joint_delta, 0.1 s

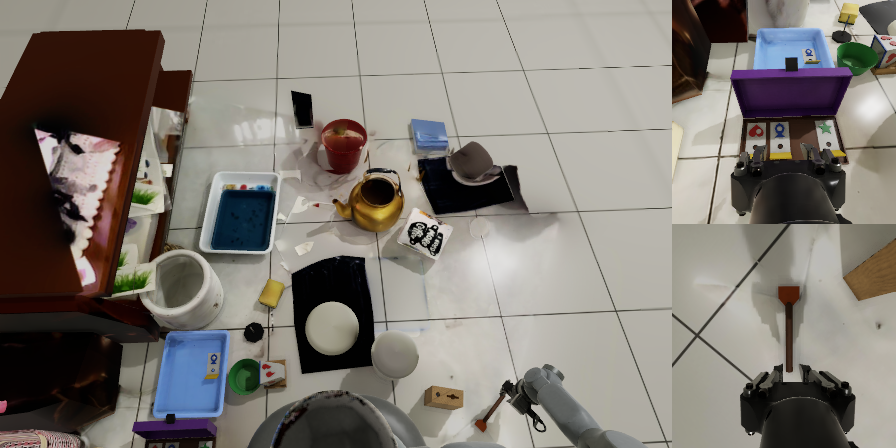R joints -64 18 -17 71 -52 25 -23, 194 -576 45, 0 0 -100, 73 68 0, 24. L joints 132 -57 -50 -80 -38 -14 23, 6 536 104, 57 0 -82, -1 -100 0, 52. Camera 66 -1 1542, 48 -2 -88, -4 -100 0

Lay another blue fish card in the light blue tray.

L467497520550507480511499
